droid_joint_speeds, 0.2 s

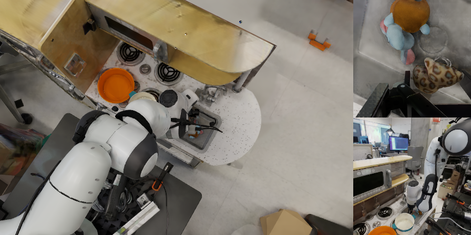R joints 2 81 -8 -85 -30 176 3, 616 -51 -43, 16 -17 -97, -43 87 -23, 71. Camera 321 -181 1300, 19 12 -97, 54 -84 0

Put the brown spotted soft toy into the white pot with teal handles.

[0.00, 0.00, 0.00, 0.00, 0.01, 0.00, 0.00, 0.19]
